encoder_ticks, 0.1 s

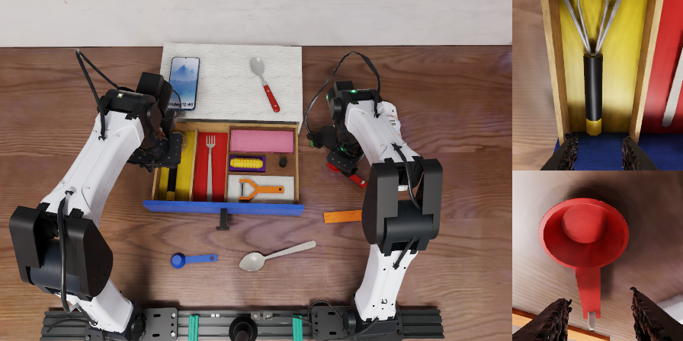R joints 4 124 93 -69 14 -46, 365 -269 44, -17 -27 -95, 78 -63 3, 38. L joints -13 110 91 -72 1 -10, 353 177 119, -1 0 -100, -3 -100 0, 27. Camera 75 -21 866, 32 -1 -95, -1 -100 1
2098,3459,3107,1258,2208,1526,38,1903,3295,3086,1225,2064,1932,27

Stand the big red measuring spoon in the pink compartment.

2097,3487,3089,1273,2199,1541,38,1903,3295,3086,1225,2064,1932,27
